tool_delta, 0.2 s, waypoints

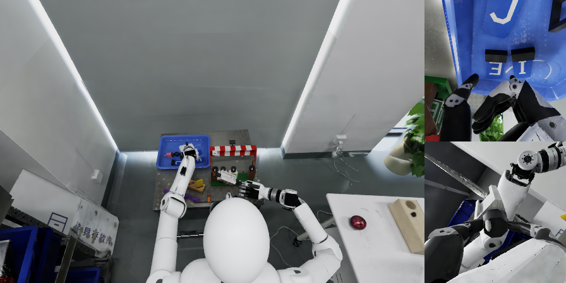R 112 911 484, -90 -40 14, -27 79 54, 28, tips -5 111 212, -5 156 204, -15 117 145, -33 120 143, -51 125 142. L -122 1065 734, 51 85 10, -24 3 97, 47, tips 86 92 178, 89 167 183, 74 120 126, 90 121 117, 107 125 111. Camera 1117, 0 78 63, 100 0 0

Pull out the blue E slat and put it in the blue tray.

R498501501500500501472t500500500i500500500 L502500500500500500507
